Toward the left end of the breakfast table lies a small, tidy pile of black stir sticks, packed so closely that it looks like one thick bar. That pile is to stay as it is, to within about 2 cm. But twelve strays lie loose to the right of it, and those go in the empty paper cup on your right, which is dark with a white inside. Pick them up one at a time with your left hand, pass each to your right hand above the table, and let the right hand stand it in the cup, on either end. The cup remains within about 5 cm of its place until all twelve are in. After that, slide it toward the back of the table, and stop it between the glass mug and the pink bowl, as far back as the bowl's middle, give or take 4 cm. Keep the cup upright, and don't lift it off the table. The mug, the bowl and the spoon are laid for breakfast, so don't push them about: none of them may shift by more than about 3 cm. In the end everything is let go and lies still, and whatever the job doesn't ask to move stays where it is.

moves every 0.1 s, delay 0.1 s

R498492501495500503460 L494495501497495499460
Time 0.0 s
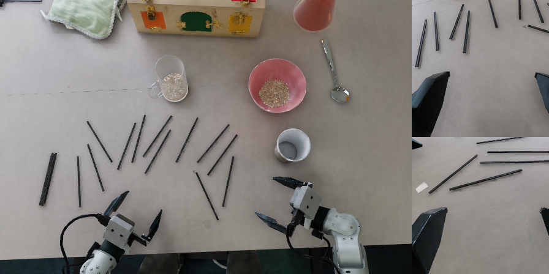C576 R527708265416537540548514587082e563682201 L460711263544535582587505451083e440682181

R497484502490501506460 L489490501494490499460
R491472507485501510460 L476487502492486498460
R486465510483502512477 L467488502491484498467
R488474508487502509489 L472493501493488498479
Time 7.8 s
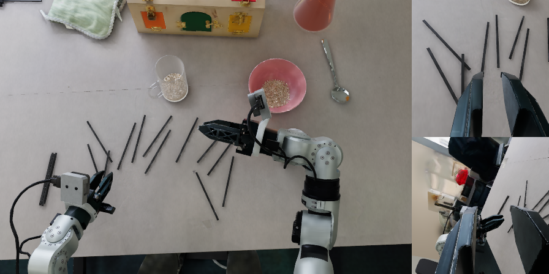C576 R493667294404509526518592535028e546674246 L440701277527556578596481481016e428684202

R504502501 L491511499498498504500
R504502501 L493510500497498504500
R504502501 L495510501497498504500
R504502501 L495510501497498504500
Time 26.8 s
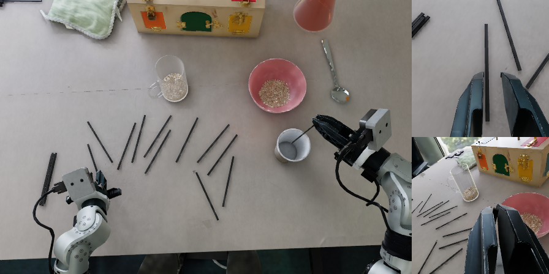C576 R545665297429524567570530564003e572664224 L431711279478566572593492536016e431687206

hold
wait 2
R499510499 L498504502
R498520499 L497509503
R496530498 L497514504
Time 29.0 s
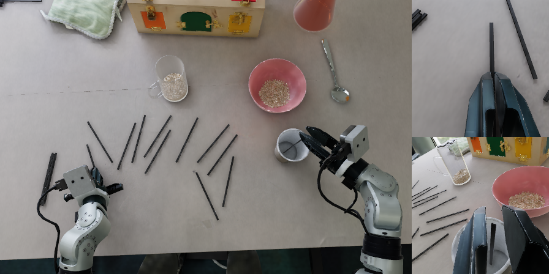C576 R545685296431524568572529563013e569674220 L428716282476563574593492537003e432688206

R496502498 L503507496497501499500
R497501499 L502507496497501499500
R497500499 L502507496
R498500499 L502507496
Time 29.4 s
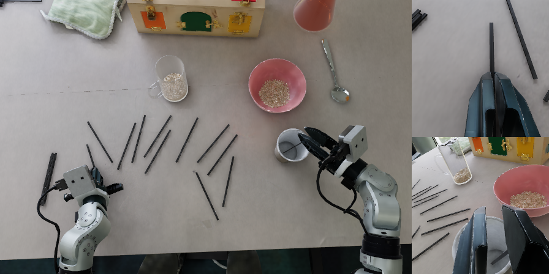C576 R544685296430524567571529564013e569674220 L428716282476563574593492537003e432688206

L502506496
L502506497
L502506496
L501506496
L501506496
L501506496
R498493500495499503500 L505498497500506498498
R497486500491497506500 L508490497502511496498
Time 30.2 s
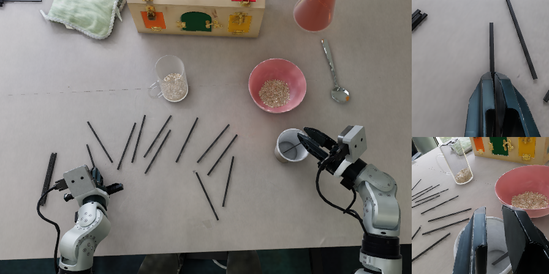C576 R544685296430524567571529564013e569674221 L428716282477563574593492536003e431688205

R487478499487495510515 L519477499505517494498
R478476497485494512515 L528466503509519492498
R470481496484494512509 L533461507511519492498
R467486495485494510500 L535462507511518492498
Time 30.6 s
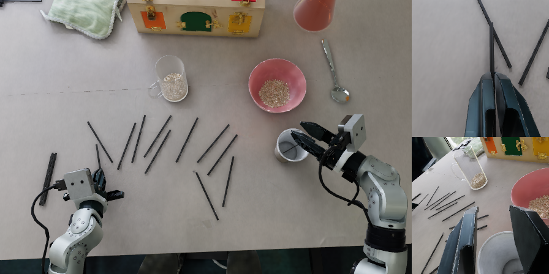C576 R538678296423524559563545563027e569671225 L435711281495561579597486518003e428684203

R471491496488495508500 L529469505509514493498
R469494495488495508500 L530470505508514494498
R467494496488495509500 L531469505508515494498
R469494496489495508500 L530471505508514494498
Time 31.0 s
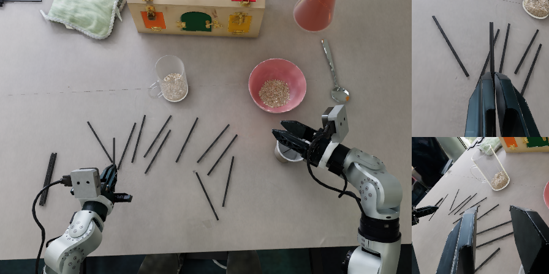C576 R528675296418524552554559559027e567670230 L445701282514554583597478499003e426682204

R469495496489495508500 L530471504508514493498
R468496497488495508500 L532470504508515493498
R469496496489495508500 L530472504508514494498
R470495496489495508500 L531472503508514494498
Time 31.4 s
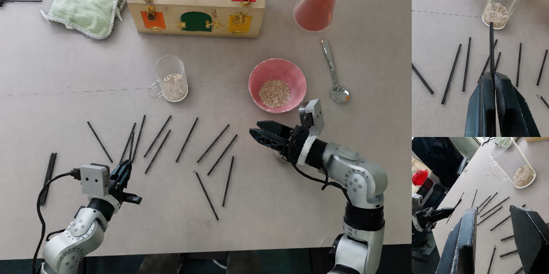C576 R516674295413521544545571554027e561672236 L455693283531546583594472480003e424681207

R468494496489495508500 L533472503508515494498
R470492497490495508500 L531474502507514494498
R473492497491495508500 L528476501506513494498
R476492498491496507500 L525478501505512495498
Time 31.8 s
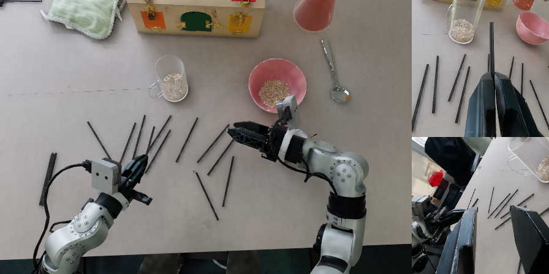C576 R506673295409518537535581547027e555674240 L465684284547537580588468464003e424681213

R477491497492496507500 L523480501505511495498
R481492497494496506500e492497507 L519484501504509496498
R487493497496497504500e496497505 L513488501503507496498
R488493498496497504500 L511488501503507496498
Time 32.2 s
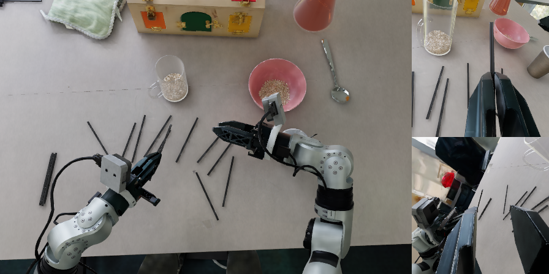C576 R499671294407515532528587541027e551675243 L473679284558531576581467452003e424681217

R489492498496497504500 L509489501503506497498
R489492498495496505500 L508489501504506497498
R491492498496496504500 L507490501504506497498
R491493497496496504500 L506490502504505497498
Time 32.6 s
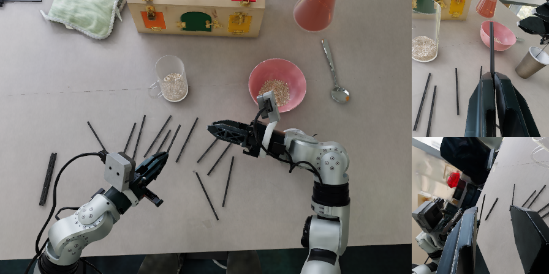C576 R497669295405512530523590537027e550674244 L476676283565527571576465445003e424680219

R491493497496496503500 L506489503504505498498
R491493497497497503500 L505490503503504498498
R493494497498497502500 L502493503502502498498
R495496497 L500495502
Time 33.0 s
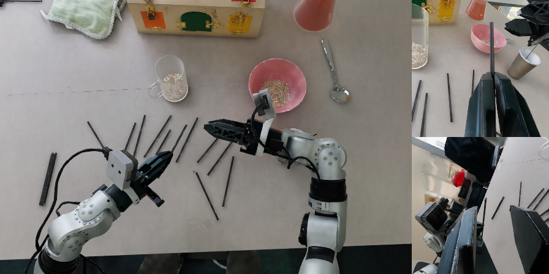C576 R495668295404511528520592534027e549673246 L478675283569524568571464440003e424680221

R497496498 L499495502
R497496497 L499495502
R497496497 L499496502
R497496497 L499496502
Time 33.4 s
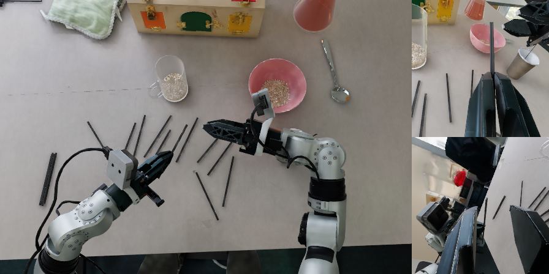C576 R495668295404510527519592533027e549673246 L478674283570524567571464439003e424680221

R497497498 L499496502
R498497499 L499497501
R499499499
hold
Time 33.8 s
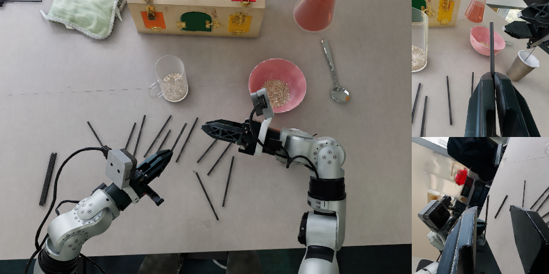C576 R494667294404510526518592534027e548673246 L478673284570523568571464439003e424680221

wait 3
R485503499
R470505497
R475503499
R480503502
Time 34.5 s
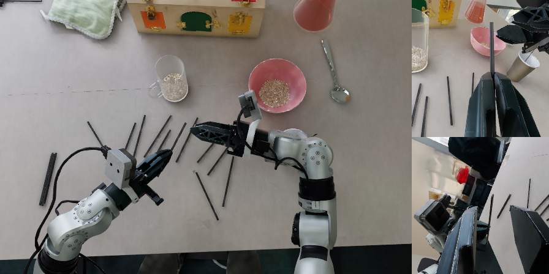C576 R487668293403509524517593534027e545674246 L478673284570523568571465439003e424680221

R481504504e481505501
R484504503501502499472e483504501
R495503504501502498472
R503502505501502498484
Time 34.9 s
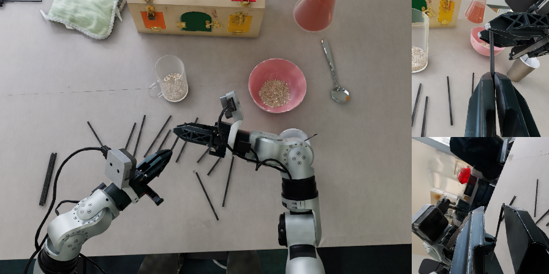C576 R481669293403509524517593533009e539676247 L478673284570522568571465439003e424680221

R502500503
R502500503
R502499503
R504499505503503498498 L497500498498496502515
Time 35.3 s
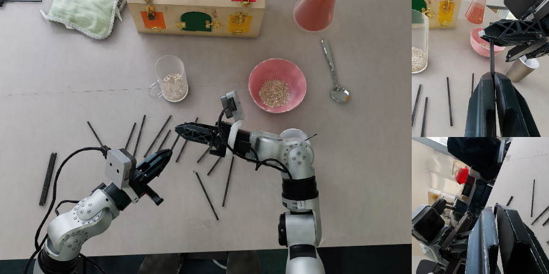C576 R481669293403509525517593534002e540676247 L478673284570522568571465439003e424680221

R507499507505504496498 L493498497496492503515
R514498509509505494498 L484500495494486504511
R520499508510504492498 L478500494493484503500
R529496507512505491498 L472506497493482503500
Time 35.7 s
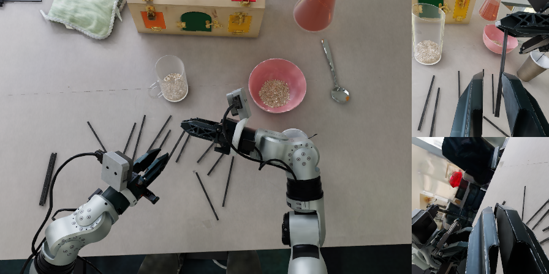C576 R485669296405512530524589538002e542675247 L474674283559530575580466450016e423679220

R535496506512505491498 L468510501493481503500
R525497503508503494498 L478507502496487501500
R526498502508503494498 L478510504496487502500
R531497501509503493498 L475514506495485503500e498497493
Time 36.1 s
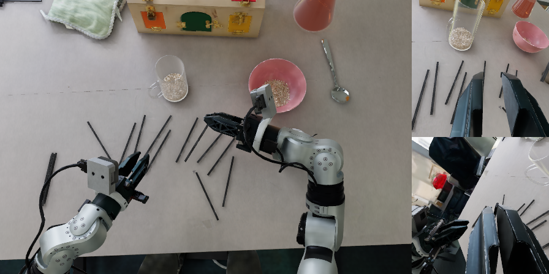C576 R495667298409517537534581547002e549673245 L464678283542538582590468470016e421677215

R527498502508503494498 L480513505496488502500e498497494
R527498501508503494498 L478516506495487503500
R531499500509504494498 L475519508494484503500
R528499501507504494498 L479516506495487502500
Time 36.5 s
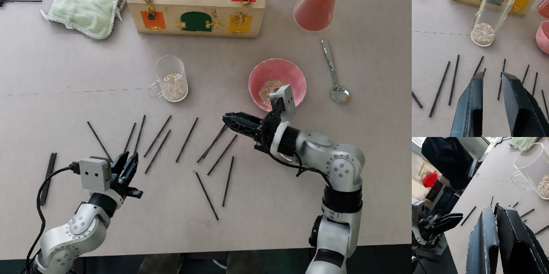C576 R505666298412520542542573554002e555671243 L457683285527545585594470485016e421677214

R528497501508504494498e521492488 L479518506495486503500
R533497502509504494498e523490486 L476521508495484504500
R528499502508504494498 L481517506495487503500
R526500501508504495498 L480518507495486503500
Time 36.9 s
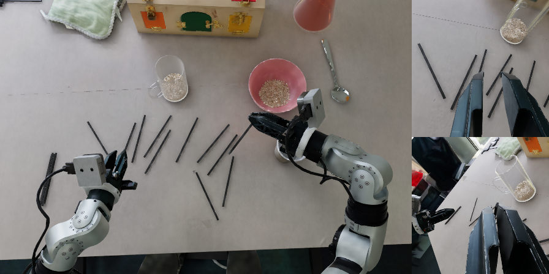C576 R516664298416522549551563558002e562668238 L449690287511552585596474504016e422679214

R532499501509505493498 L477521508494484504500
R530499502508505494498 L482517507496487503500
R530496502509505494498 L481520507495487504500
R533498502509505494498 L480521508495486504500
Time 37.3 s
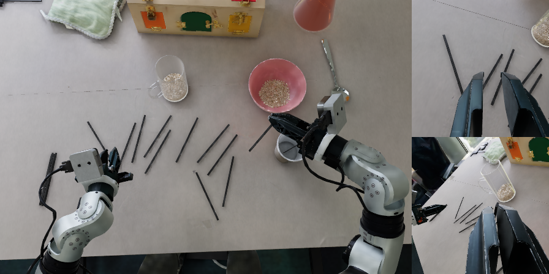C576 R525664297419524554557554562002e567666234 L443696289495558582596479521016e424681216

R532498502508505494498 L483518508496488503500
R527498502508504495498 L485516507496489503500
R525500502507504496498 L487514506497490503500
R526501503507505495498 L488514507497490503500
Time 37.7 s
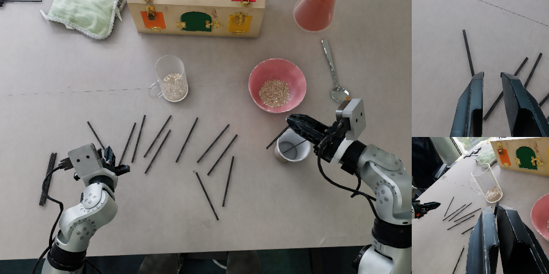C576 R534664297422524558562545564002e570664230 L437703292482562577593485535016e426683219

R523500502506505496498 L489512505498491503500
R519499502504504497498 L493508505499494502500
R516500502504504497498 L495506504499494502500
R514502502504504497498 L496504505499494502500
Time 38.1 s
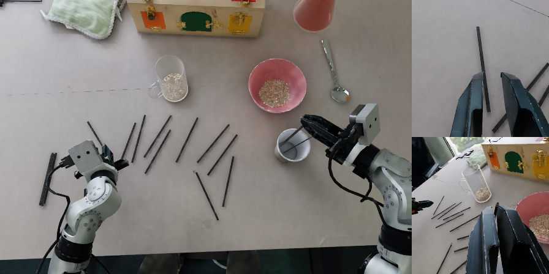C576 R540664297425523562566539565002e572664227 L434707293473564572589489544016e429684221

R514503502504504496498 L497505505498493502500
R514502501505504496498 L497505504498493502500
R514502501505504496498 L497505504498494502500
R513502501504504497498 L498503503499495501500
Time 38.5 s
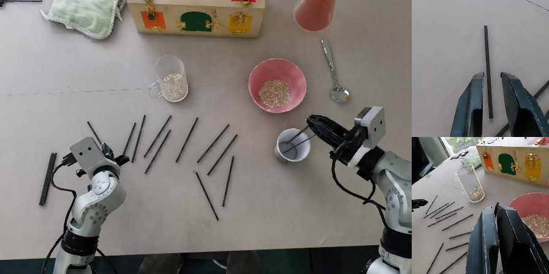C576 R543665297427523565568534565002e572664225 L433710294466565567586492551016e431686223

R509500502503503498498 L499501503
R507499501501502498498 L501499503
R506500501 L501497503
R506501501 L502497503
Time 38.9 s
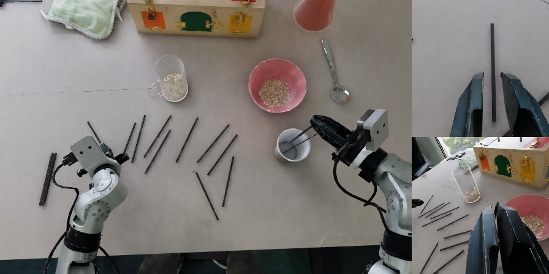C576 R544665297428522566570530565002e572665224 L432711294463566565584494554016e432686224

R506502501 L502497503
R505501500 L502497503
R503500500 L502498502
L501499501
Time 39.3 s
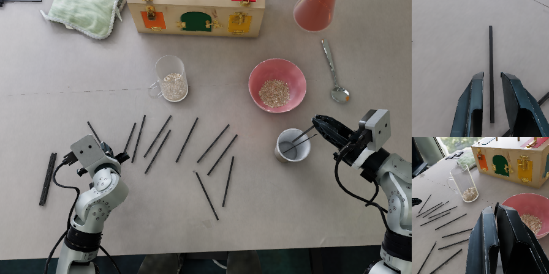C576 R545665297429523567571530564002e572664224 L432710295462566565584494554016e432686225

hold
hold
L500505502
L499510503
R499510500 L498516504
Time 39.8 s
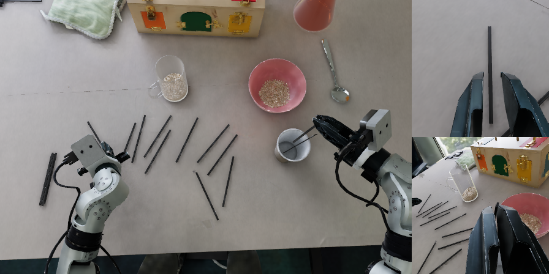C576 R545665297430523567571530564002e572665223 L432711295462565566584493554016e432686225

R499520499 L497518504
R496531499 L497518503
R494536498 L497516502
R493536498 L498512501
